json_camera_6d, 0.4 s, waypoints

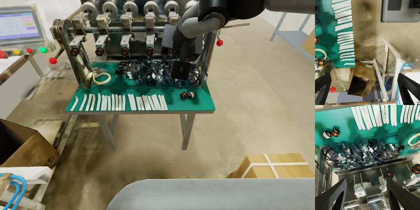R 51 -145 476, -16 23 96, -98 -16 -12, 53. L -115 -263 339, 3 73 68, -1 68 -73, 89. Base. Camera 534, -1 -70 -71
{"right": {"position": [0.051, -0.145, 0.476], "rotation": [-0.129, 0.960, -0.248, -0.979, -0.163, -0.121], "gripper": 0.053}, "left": {"position": [-0.115, -0.263, 0.339], "rotation": [1.000, -0.015, -0.023, -0.006, 0.681, -0.732], "gripper": 0.089}, "base": [0.000, 0.000, 0.000]}

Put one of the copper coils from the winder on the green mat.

{"right": {"position": [0.051, -0.145, 0.475], "rotation": [-0.130, 0.959, -0.252, -0.979, -0.164, -0.121], "gripper": 0.054}, "left": {"position": [-0.114, -0.263, 0.339], "rotation": [1.000, -0.013, -0.022, -0.007, 0.686, -0.728], "gripper": 0.089}, "base": [0.018, 0.009, 0.000]}
